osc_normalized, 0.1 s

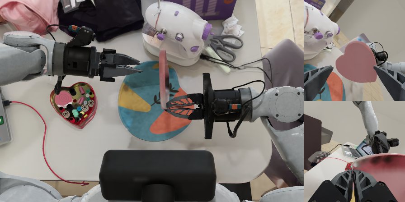R 278 -11 150, -2 100 -7, 92 4 39, 2. L 366 68 184, 0 -98 -21, -69 -16 71, 78. Camera -7 -17 886, 38 6 -92, 3 -100 -5

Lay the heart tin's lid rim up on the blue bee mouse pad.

[0.002, 0.003, -0.030, -0.109, -0.013, 0.008, 1.00, -0.018, 0.064, -0.036, 0.111, -0.004, 0.001, -1.00]
